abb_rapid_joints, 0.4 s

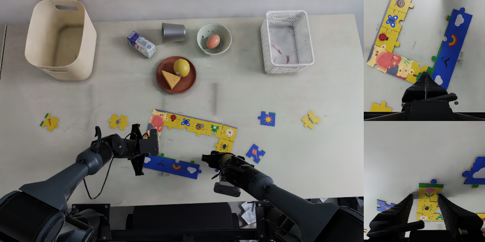R joints 48 97 -35 -17 30 -105, 191 -142 15, 18 -4 -98, 22 97 0, 58. L joints -25 103 -38 -44 27 98, 228 119 15, 5 -35 -94, -100 -10 -1, 0. Camera 156 7 834, 21 -1 -98, -1 -100 0
T_ROB_R: MoveAbsJ [48.0,96.6,-35.0,-16.6,29.6,-105.3], vmax, fine, tool0;
T_ROB_R: g_MoveTo 57.9;
T_ROB_L: MoveAbsJ [-25.2,102.6,-37.7,-43.6,27.0,97.6], vmax, fine, tool0;
T_ROB_L: g_MoveTo 0.0;

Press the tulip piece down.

T_ROB_R: MoveAbsJ [47.9,92.8,-36.5,-14.2,34.9,-108.1], vmax, fine, tool0;
T_ROB_R: g_MoveTo 54.6;
T_ROB_L: MoveAbsJ [-25.4,103.3,-37.9,-42.1,27.4,96.5], vmax, fine, tool0;
